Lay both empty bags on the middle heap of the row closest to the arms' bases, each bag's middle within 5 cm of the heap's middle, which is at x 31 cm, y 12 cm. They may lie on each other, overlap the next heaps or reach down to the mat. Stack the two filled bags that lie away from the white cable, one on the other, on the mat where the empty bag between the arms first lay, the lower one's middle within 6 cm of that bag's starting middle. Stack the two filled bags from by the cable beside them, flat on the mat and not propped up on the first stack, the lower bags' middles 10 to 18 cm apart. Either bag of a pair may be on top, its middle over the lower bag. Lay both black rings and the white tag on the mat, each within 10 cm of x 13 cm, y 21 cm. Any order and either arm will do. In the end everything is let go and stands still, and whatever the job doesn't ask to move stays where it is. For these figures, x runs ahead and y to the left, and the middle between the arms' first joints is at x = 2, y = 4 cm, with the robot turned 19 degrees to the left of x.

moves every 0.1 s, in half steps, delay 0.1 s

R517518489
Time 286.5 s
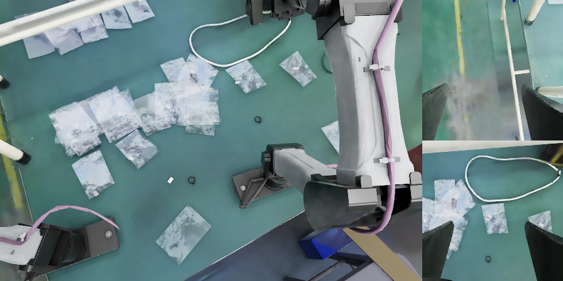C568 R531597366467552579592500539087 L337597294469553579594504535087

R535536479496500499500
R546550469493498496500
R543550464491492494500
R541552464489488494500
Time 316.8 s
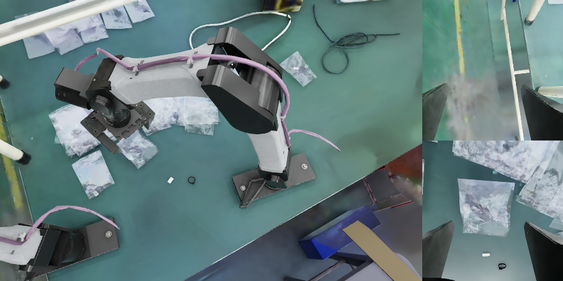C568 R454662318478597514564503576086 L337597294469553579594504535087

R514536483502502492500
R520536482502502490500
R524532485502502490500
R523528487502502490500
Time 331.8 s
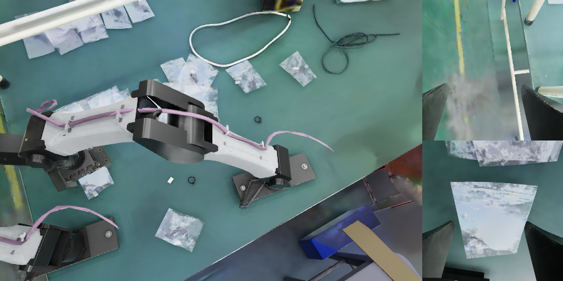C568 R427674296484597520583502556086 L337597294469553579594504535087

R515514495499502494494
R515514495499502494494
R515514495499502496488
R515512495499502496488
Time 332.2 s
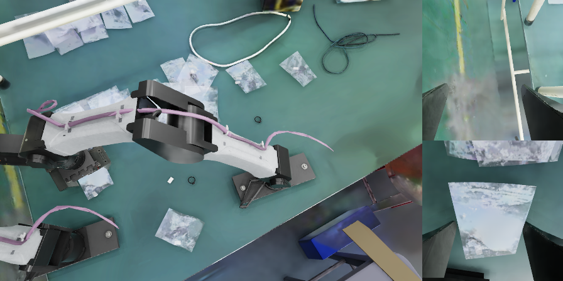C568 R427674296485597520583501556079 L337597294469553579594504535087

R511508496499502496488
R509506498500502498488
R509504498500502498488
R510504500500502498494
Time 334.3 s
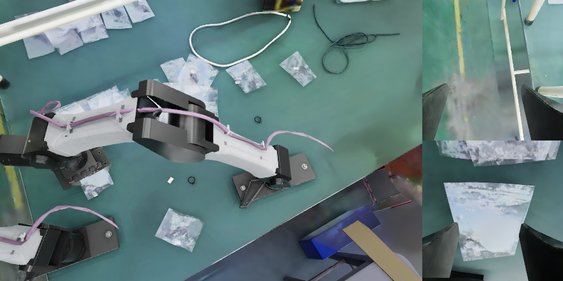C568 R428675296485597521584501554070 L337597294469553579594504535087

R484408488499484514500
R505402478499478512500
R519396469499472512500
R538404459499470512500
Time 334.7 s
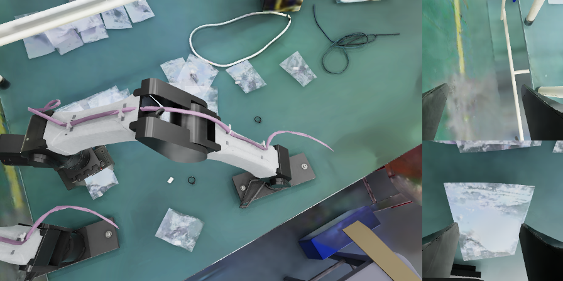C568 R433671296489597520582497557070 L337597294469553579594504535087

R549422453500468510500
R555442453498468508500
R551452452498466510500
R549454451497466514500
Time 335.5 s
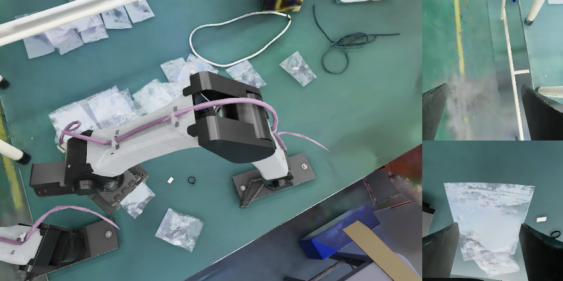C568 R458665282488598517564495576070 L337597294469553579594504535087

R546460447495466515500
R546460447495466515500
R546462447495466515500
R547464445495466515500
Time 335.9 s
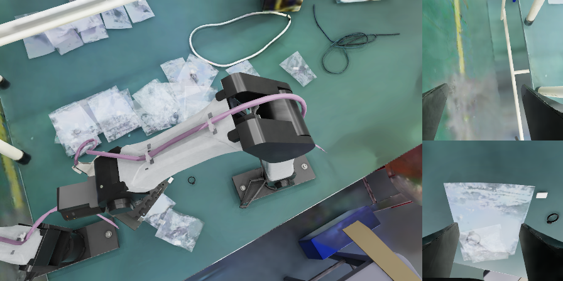C568 R470664275485598515553495585070 L337597294469553579594504535087

R547466445495468513500
R544472448493470513500
R535478452493474513500
R518478463493480513500
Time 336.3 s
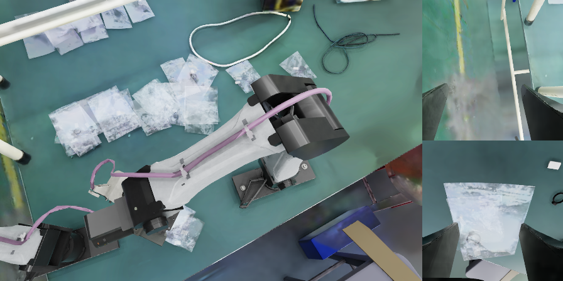C568 R482664268484598513540495592070 L337597294469553579594504535087

R507484467493488515500
R502488470493492515500
R502490472493494513500
R493484476493496513500
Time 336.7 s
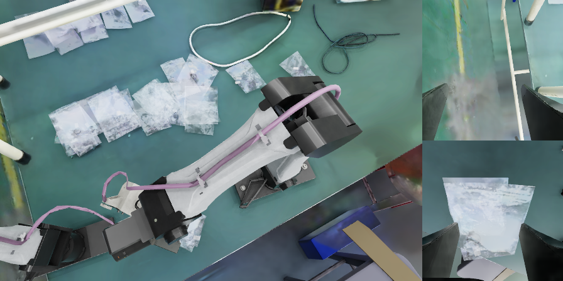C568 R488666265483598511534495594070 L337597294469553579594504535087

R482484480493498515500
R477486483493498515500
R479488483493496513500
R479490483493496513500
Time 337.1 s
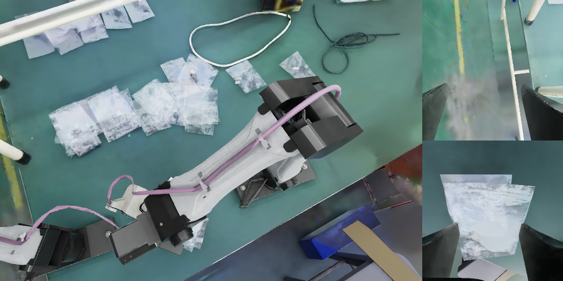C568 R489668265482598511535496594070 L337597294469553579594504535087

R479492483495496513500
R481492486496496511500
R481488486496494511500
R481488486496494509500
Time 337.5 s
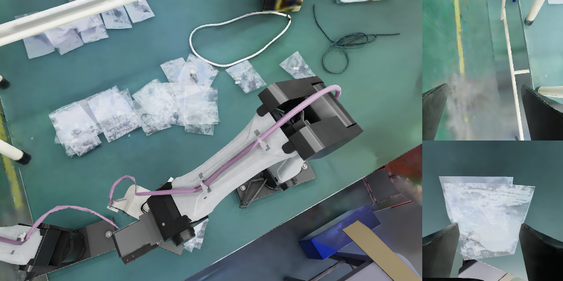C568 R489670264481598511535497594070 L337597294469553579594504535087

R481486486496494509500
R481486486496494509500
R481486486496496509500
R481486486496496509500
R481486486496496509517
R482486488496496509517
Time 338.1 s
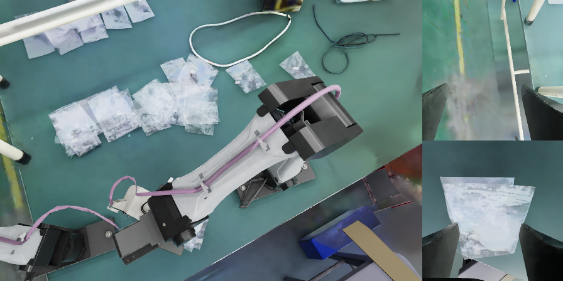C568 R488670264480598510535497594072 L337597294469553579594504535087

R486486491496496507512
R493488496
R493488496
R493488496
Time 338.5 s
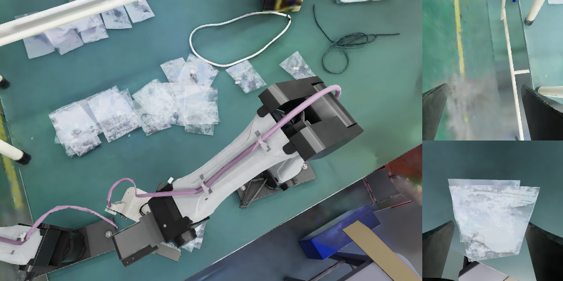C568 R487670263478597509534499594086 L337597294469553579594504535087

R493488496
R494492499
hold
hold
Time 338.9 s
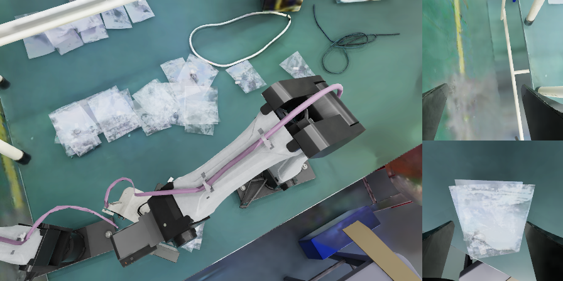C568 R486668262476597508533500594086 L337597294469553579594504535087

hold
R490476500497502503500
R476450497494502511500
R489452522495500505500
R510468549499500496500
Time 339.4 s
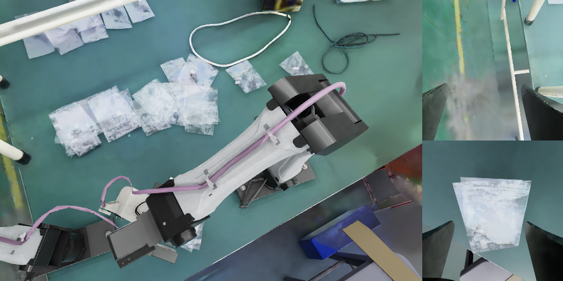C568 R485664262474596506532503595086 L337597294469553579594504535087

R525492573501500486494
R527506573499500484494
R529516574498498483488
R535524575498496481488
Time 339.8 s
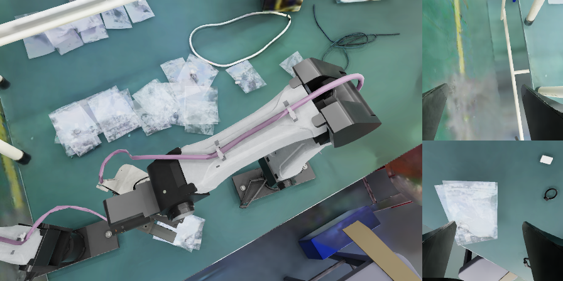C568 R485659272476597507535502594079 L337597294469553579594504535087

R535528575498494483488
R535528573496494483488
R532526550497492485488
R530530539496492489488
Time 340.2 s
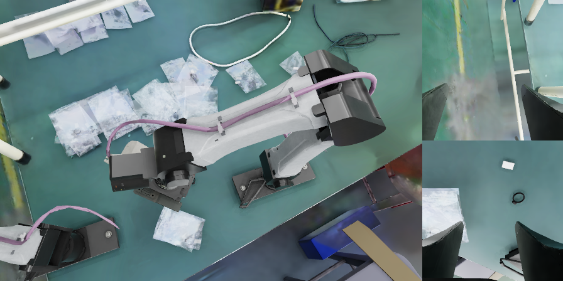C568 R487660285480598507536501593061 L337597294469553579594504535087

R529532535496494491488
R526532538495496493488
R522528529497496493491
R521532517495496493495
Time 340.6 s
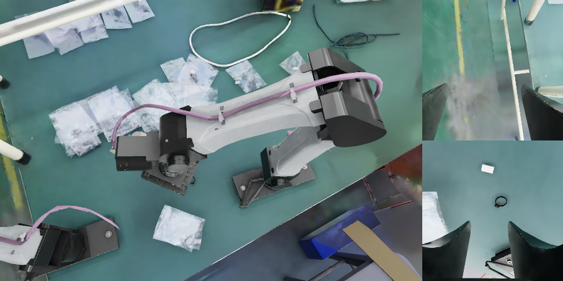C568 R489662291482598506534500594044 L337597294469553579594504535087

R518536510495498493500
R519538506495500493500
R522540505496500491500
R524540503496502491500
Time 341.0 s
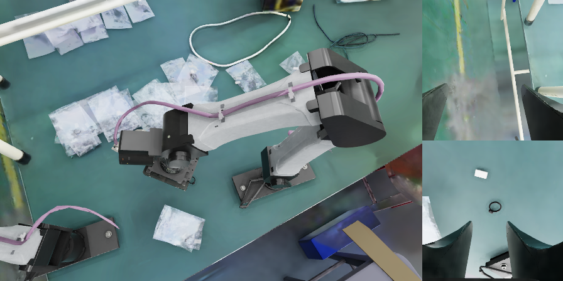C568 R488664293481598506532501595041 L337597294469553579594504535087

R523542505496502491500
R524540503496502489500
R524534503496502489500
R522532501496502489500
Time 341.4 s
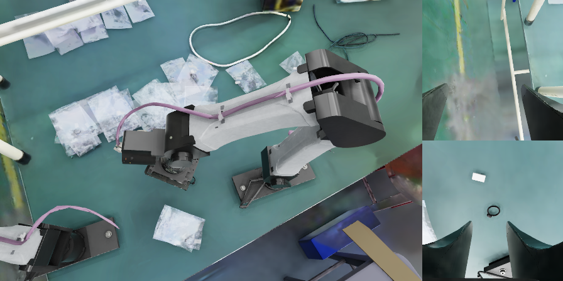C568 R489666294480598506532501595041 L337597294469553579594504535087

R522530501496502489500
R522530501496502489500
R522530501496502489500
R522530501496502489500
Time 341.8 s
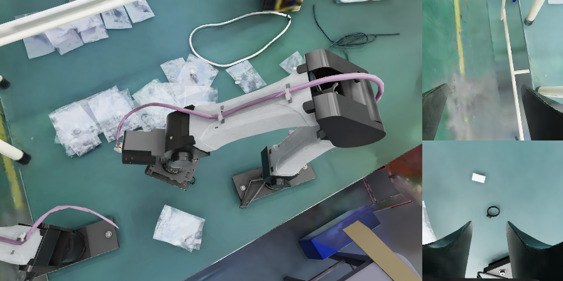C568 R489667294480598506532501595041 L337597294469553579594504535087

R521522498496502489500
R511512498497502495500
R504504499
hold
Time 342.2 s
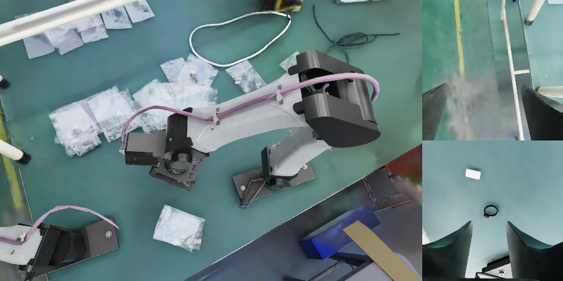C568 R491670294484599505533501595041 L337597294469553579594504535087

hold
hold
R502510502
R503518505500502498500
R505520505
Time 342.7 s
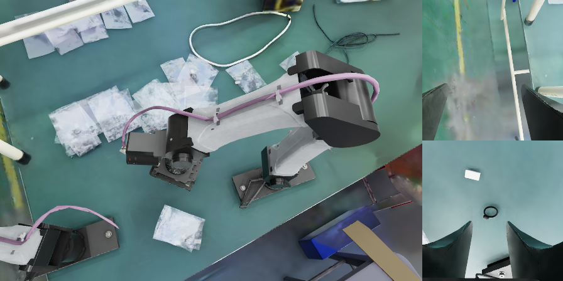C568 R491671294484599504533501594041 L337597294469553579594504535087

R503520503
R500516502
R500512502
R500512500
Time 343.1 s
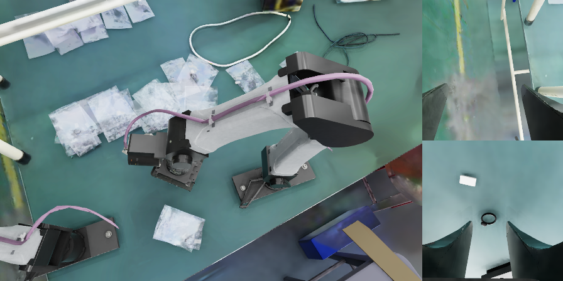C568 R491674294485599504534501594041 L337597294469553579594504535087

R500514498
R502512498
R502506498
R498502498500498500500
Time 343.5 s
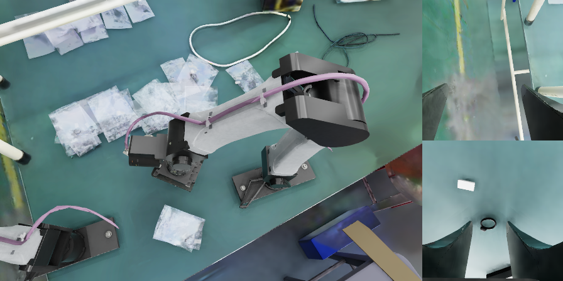C568 R492676294485599504534501594041 L337597294469553579594504535087

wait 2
R498500500500498500494
R498500500500498500494
R498500500500498500488
R498500500500498500488
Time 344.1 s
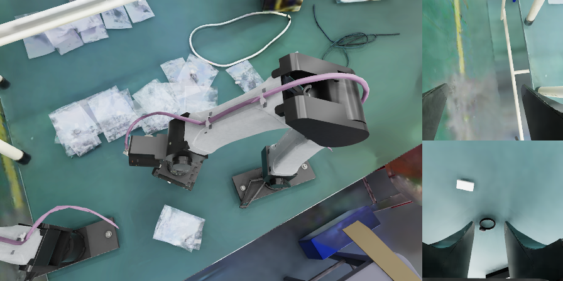C568 R491676295485599505534500594034 L337597294469553579594504535087

R498500498500498500488
R498500498500500500488
R498500498500500500488
R498500498500500500489
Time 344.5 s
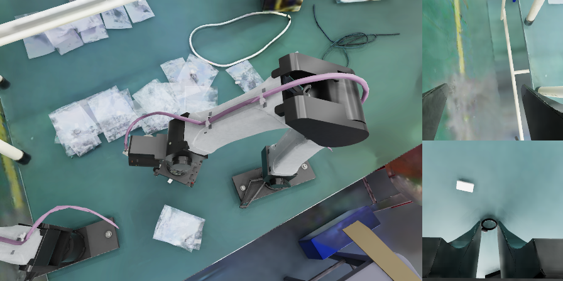C568 R491676295485599505533500594019 L337597294469553579594504535087

R500500498500500500490
R500500500500500500494
R500500500500500500494
R500500500500500500494
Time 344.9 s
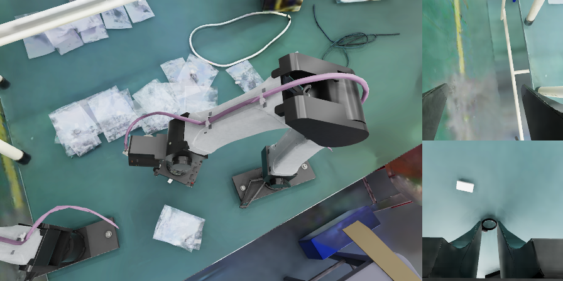C568 R491676295485599505533500594018 L337597294469553579594504535087

R500500500500500500504
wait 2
R486480499499500506500
R469460500499500512500
R454448506500500510500
R436438513500500510500
R426448519501500506500
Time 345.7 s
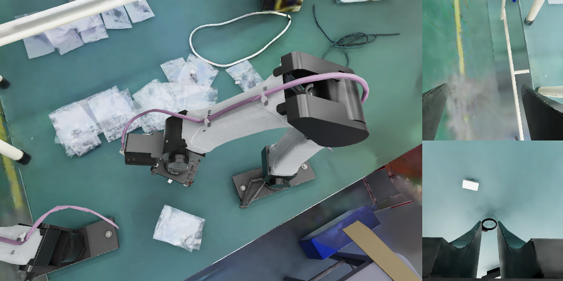C568 R489672294484599504533501594018 L337597294469553579594504535087

R431468526502500498500
R431480528
R424484529
R418484529
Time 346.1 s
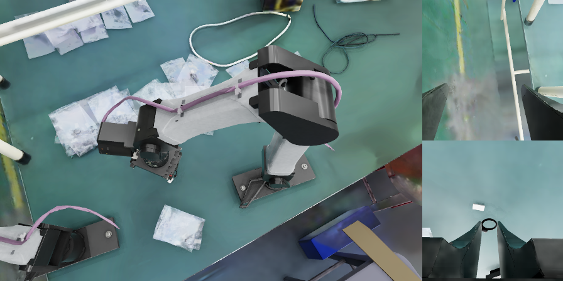C568 R478669298486599504534501594018 L337597294469553579594504535087

R416484529
R416486529
R418486529
R442486522
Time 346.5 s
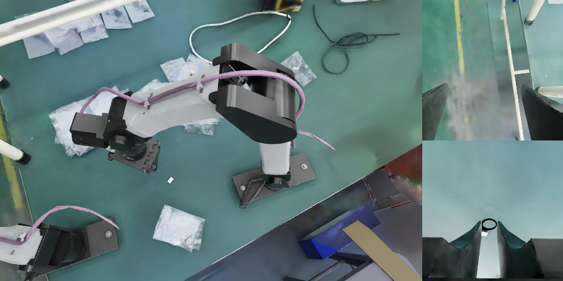C568 R465669302485599505534500594018 L337597294469553579594504535087

R449492520
R451496518
R449498520
R462496516
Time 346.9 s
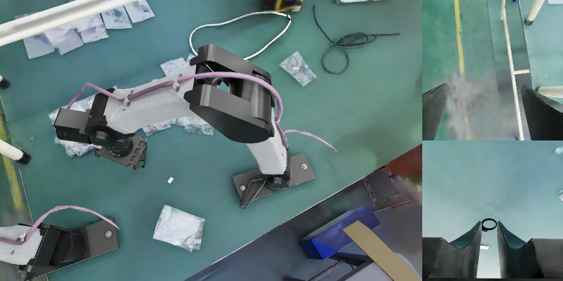C568 R457671304486599505534500594018 L337597294469553579594504535087

R472498514
R479502512
R481504510
R479504512
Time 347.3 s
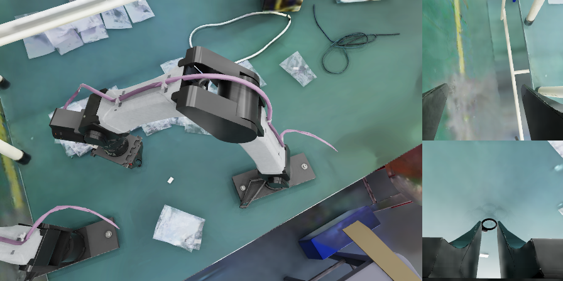C568 R455673305487599505534500594018 L337597294469553579594504535087

R479500510
R481500510
R484502509
R486504509
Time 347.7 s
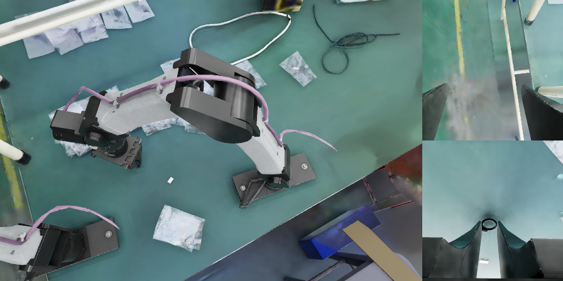C568 R454675305486599505533500594018 L337597294469553579594504535087

R490502508
R494500509
R496498507500498500517
R496498507500498500517
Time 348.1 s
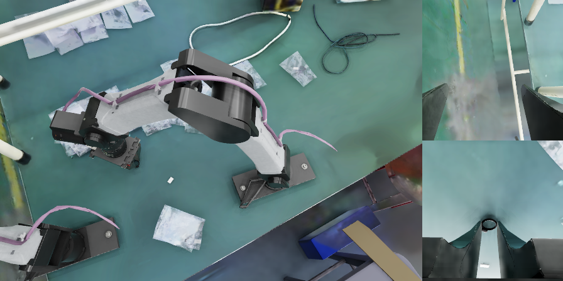C568 R453676305485599504533501594021 L337597294469553579594504535087

R496498509500498500512
R497498512
R497498512
R496498511
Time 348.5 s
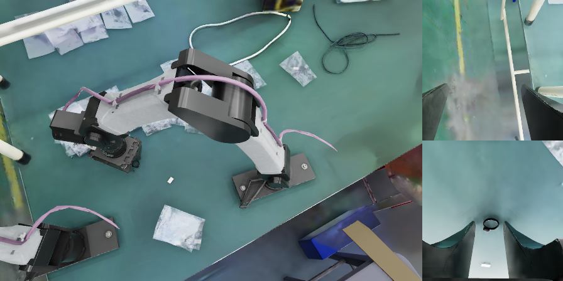C568 R453676305485599503533502594034 L337597294469553579594504535087

R496498507
R497498505
hold
hold
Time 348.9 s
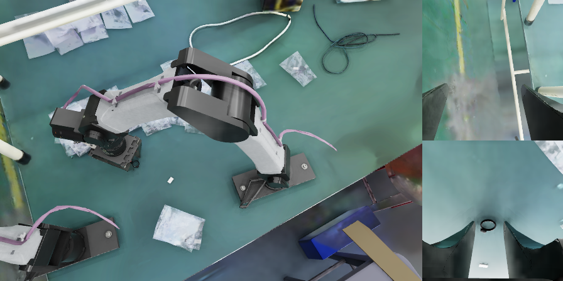C568 R452676305485599503532502595034 L337597294469553579594504535087

hold
hold
R487474501503502507500
R475450503501502513500
R491434494499508506500
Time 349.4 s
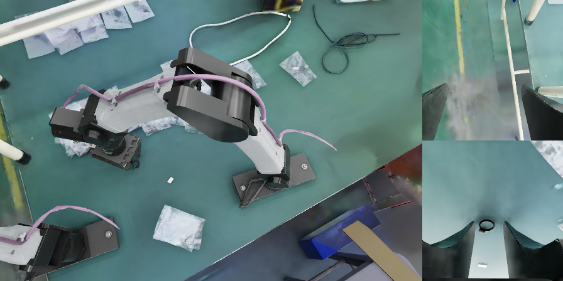C568 R452675306485599504532501595034 L337597294469553579594504535087

R513426486496516499500
R540434478495522495500
R550440470495526495500
R553448464495526497500
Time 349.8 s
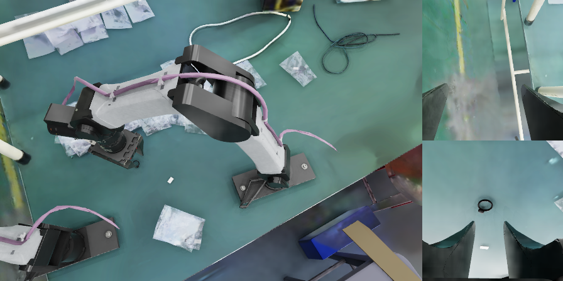C568 R457669305493600503538500593034 L337597294469553579594504535087

R563464463493528494500
R571480456491528492500
R574488451490526492500
R552486456491518496500
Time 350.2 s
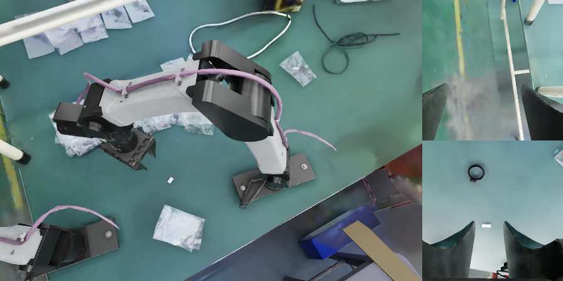C568 R466666302499600502550498587034 L337597294469553579594504535087

R546490459492512500500
R541496460493506503500
R543500460495504503500
R530496466494502507500
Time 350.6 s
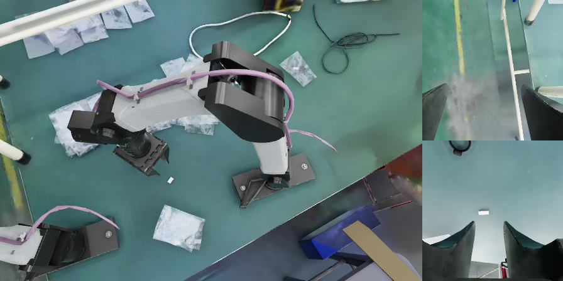C568 R474667299504600501554497584034 L337597294469553579594504535087

R520500472494502507500
R513502476494502507500
R511506476495502505500
R511506478495500505500
